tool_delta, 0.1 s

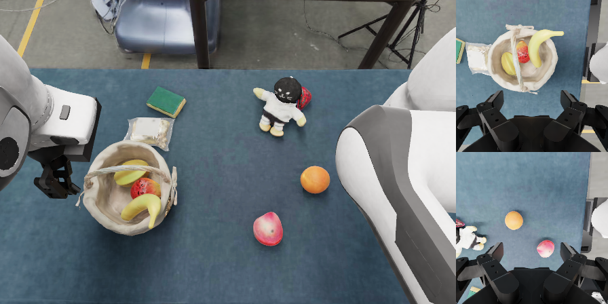R 238 539 204, -1 100 1, -4 1 -100, 85. L -272 535 212, -2 100 -1, -2 -1 -100, 85. Camera 859, 0 91 41, 100 1 0

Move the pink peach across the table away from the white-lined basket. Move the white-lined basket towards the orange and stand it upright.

R496502506499499489500 L504495507500500496470
